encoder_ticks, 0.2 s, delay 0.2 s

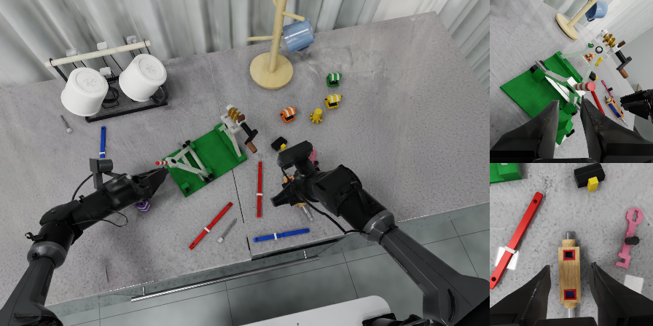R joints 19 94 -68 -5 44 12, 362 -166 52, 38 10 -92, 25 -97 0, 41. L joints 2 110 -67 -93 61 76, 442 142 84, 45 -83 -33, -48 -53 69, 22. Camera 141 -2 759, 39 -7 -92, -20 -98 -1
2265,3116,1277,1992,2547,2187,41,2070,3303,1290,994,2738,2907,22

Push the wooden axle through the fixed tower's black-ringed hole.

2265,3116,1277,1992,2547,2187,41,2072,3303,1286,997,2719,2919,23
